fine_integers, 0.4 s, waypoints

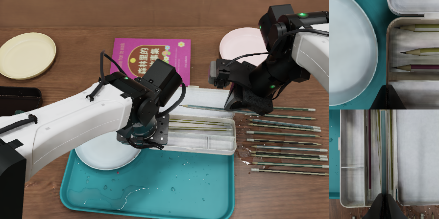R 359 -120 153, -3 47 -88, 100 -6 -6, 4. L 314 62 92, 23 1 -97, -5 -100 -2, 2. Camera 1 -14 729, 52 5 -85, 4 -100 -4
35906,-12022,15289,-20057,-18555,-4336,439,31431,6202,9213,-31028,814,-3576,205

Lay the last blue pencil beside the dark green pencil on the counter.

36991,-20226,14576,-20265,-18966,-4152,114,31430,6204,9212,-31028,814,-3576,0
